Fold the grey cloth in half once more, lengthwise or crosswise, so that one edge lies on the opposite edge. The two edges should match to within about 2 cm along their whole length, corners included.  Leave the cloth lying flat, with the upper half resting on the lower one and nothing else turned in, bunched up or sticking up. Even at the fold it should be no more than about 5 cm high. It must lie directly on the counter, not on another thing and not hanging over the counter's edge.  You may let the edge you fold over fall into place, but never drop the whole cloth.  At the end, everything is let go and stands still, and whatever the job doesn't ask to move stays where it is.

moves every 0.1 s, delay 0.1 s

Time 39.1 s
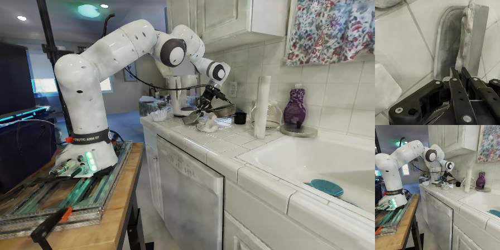C516 R513559523447584492417446487009e475468441

R499500498
R499501498
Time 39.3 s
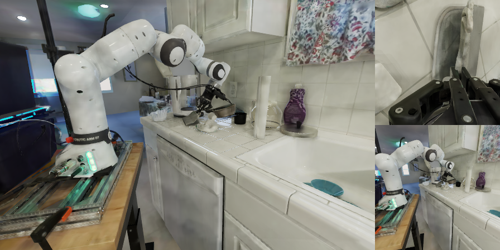C516 R513558523447584492417446487009e475468441

R499501498
hold
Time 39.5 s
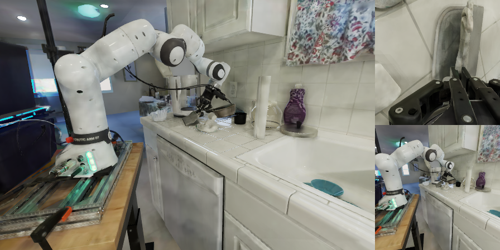C516 R513558522447584491417446487009e475468441

hold
hold
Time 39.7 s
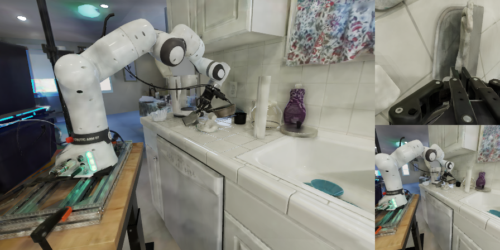C516 R513558522447584491417446487009e475468440

hold
hold
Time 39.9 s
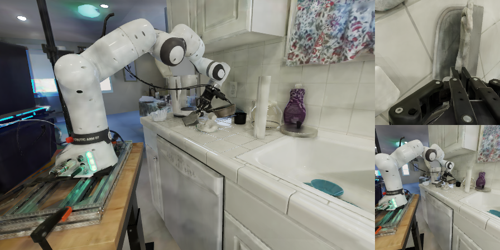C516 R513558522446584491417446487009e475468440

R501500502
R501500502
R501500502500500499522
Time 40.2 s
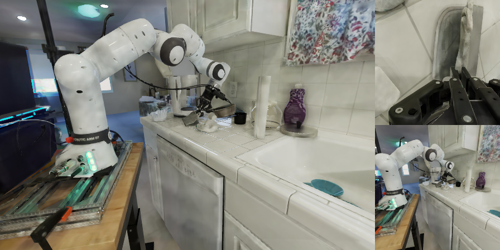C516 R513558522446584491417446487009e475468440

R501500502500500499522
R501500502500500499522
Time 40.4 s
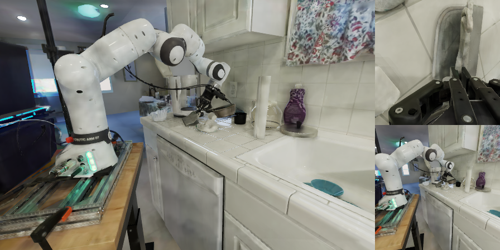C516 R513558522447584491417446487019e475467440

R500501502500500499513
R500501502
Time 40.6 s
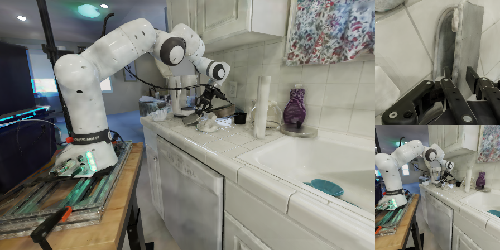C516 R513558522447584491417446487032e475467440

R500502502
hold
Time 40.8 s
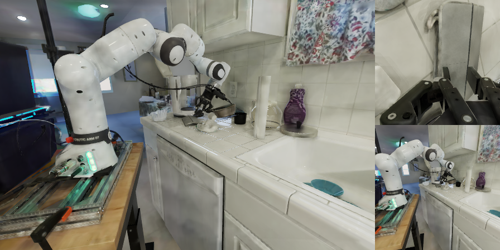C516 R513558522447584491417446487032e475467440

hold
hold
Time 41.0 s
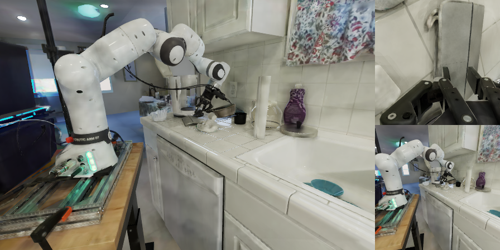C516 R513558522447584491417446487032e475467440

hold
hold
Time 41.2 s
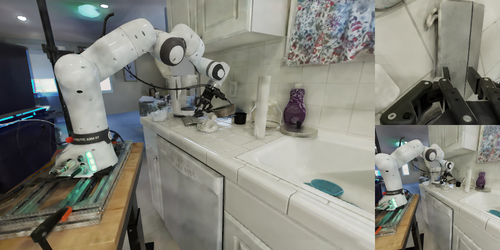C516 R512558522447584491417446487032e475467440

hold
R506490500
R510479500500500498500
R511467501500500495509
